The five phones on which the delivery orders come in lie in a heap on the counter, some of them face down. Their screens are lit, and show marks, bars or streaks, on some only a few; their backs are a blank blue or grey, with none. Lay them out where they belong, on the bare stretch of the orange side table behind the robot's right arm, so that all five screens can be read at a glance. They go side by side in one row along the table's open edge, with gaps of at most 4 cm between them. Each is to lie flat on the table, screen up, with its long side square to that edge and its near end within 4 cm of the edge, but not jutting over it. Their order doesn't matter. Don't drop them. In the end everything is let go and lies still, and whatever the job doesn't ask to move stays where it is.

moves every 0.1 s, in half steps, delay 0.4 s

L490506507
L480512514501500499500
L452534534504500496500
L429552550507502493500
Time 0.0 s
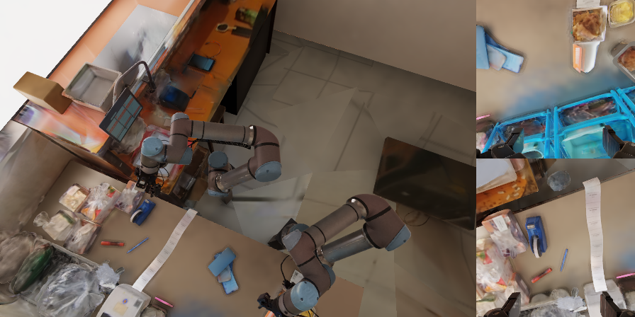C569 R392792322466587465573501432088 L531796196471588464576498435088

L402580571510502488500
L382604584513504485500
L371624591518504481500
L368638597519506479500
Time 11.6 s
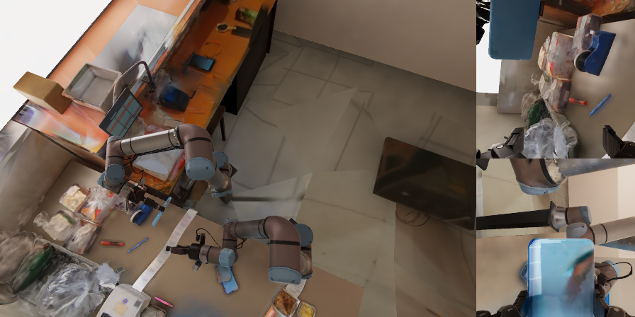C569 R409821309576549458542413474072 L418839257409541511542590509088

R445594701549548552490 L684624398508472407500
R450584709550546547490 L697608402510472408500
R456576715551546543490 L706594407510472408500
R463568720548546537490 L711576408510472411500
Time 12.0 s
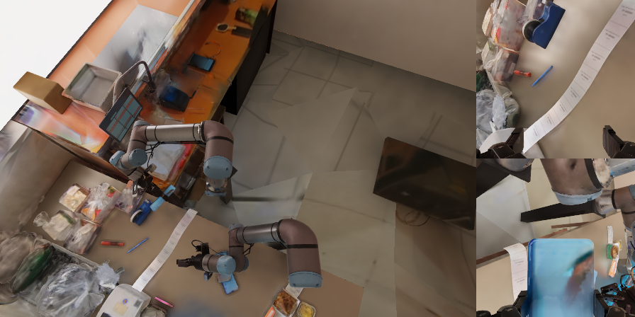C569 R402836332547577457556437446072 L437859242435576502574564520088

R469560724549546534490 L716562409508472413500
R481552727546546528490 L699548408506476422500
R491548729546546525490 L682536408506478431500
R502542729545546521490 L638524419504484449500
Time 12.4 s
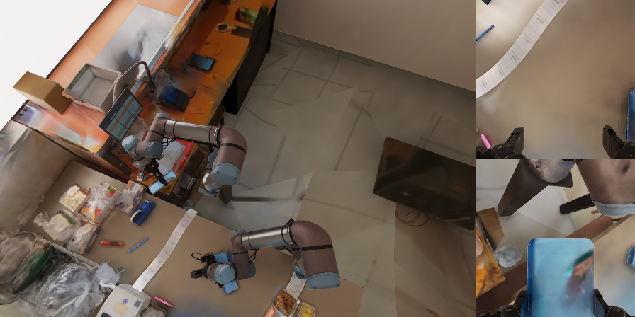C569 R397845354526591466554458428072 L458871232463593500589535530088

R512540731542544518490 L601516432502490465500
R526538729538546514490 L561510454502494479500
R537538726532548511490 L535508470500496489500
R553542719525550506490 L517504484500498494500
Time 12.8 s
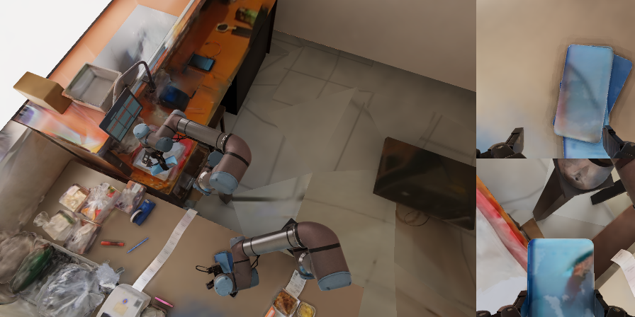C569 R394851381509598481543479412072 L481877220494600500592505540088

R566546716517554503490 L509502492
R575554710511556500490 L504502496
R580562707506556500490 L500500497
R582570703503556500490
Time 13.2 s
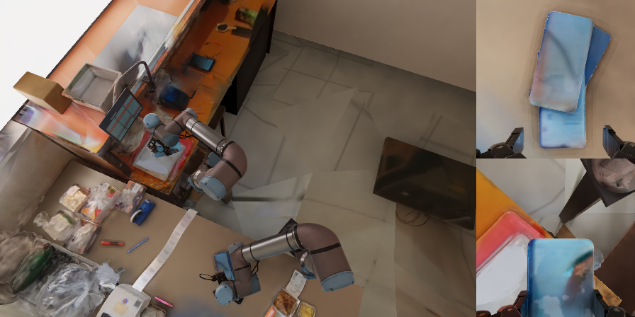C569 R397856408501600495525495403072 L489878215503600501591497542088

R582578700501554499490
R579588698500552500490
R574598695500550500490
R568610689500548500490
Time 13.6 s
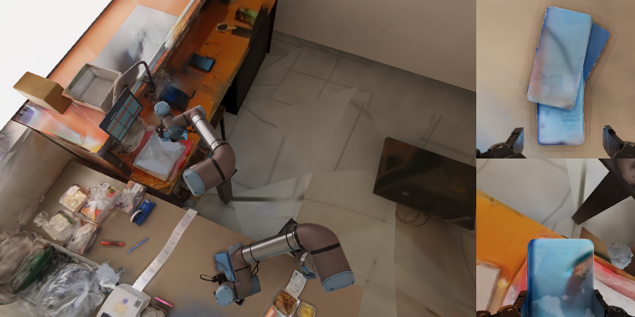C569 R405862434500600500502500400072 L489878215503600501590497543088

R561622684500544500490
R550628664500540500490
R542632647500534500490
R531612611500526500490
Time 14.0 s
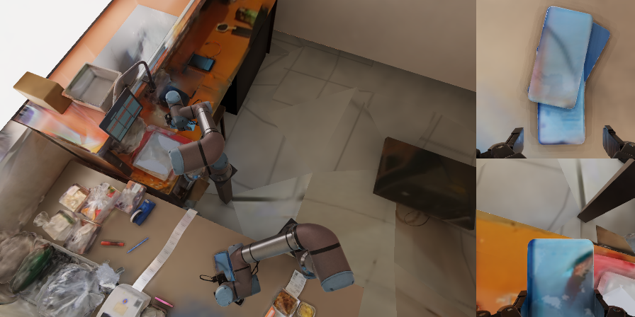C569 R414873457500600500481500402072 L489878214503600501590497543088

R522592581500520500490
R514562553500512500490
R508538531500508500490
R505520517
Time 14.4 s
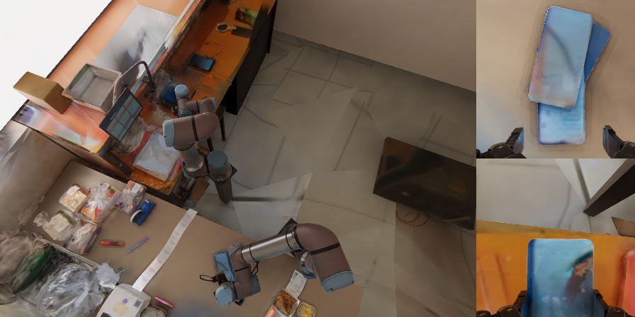C569 R419888476500600500466500406072 L489878214503600501590497543088

R503510509
R501506504
R501502504
hold
